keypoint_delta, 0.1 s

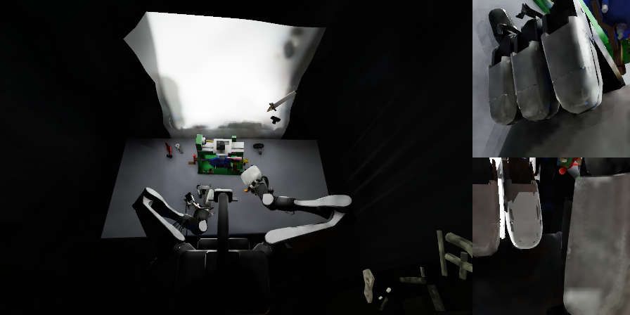R 108 1156 516, -30 95 0, 40 12 -91, 14, tips 40 94 67, 43 53 72, 26 76 4, 40 74 -8, 53 73 -26. L -206 1267 519, -60 71 37, 60 9 80, 88, tips 30 -132 73, 32 -18 78, 20 -73 12, 33 -72 -2, 47 -71 -16. Camera 1301, 2 86 51, 100 -2 0

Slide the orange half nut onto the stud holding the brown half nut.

R500489503474490481460486506t500500500m500500500 L500500500503500504496499495t500501500i500499500
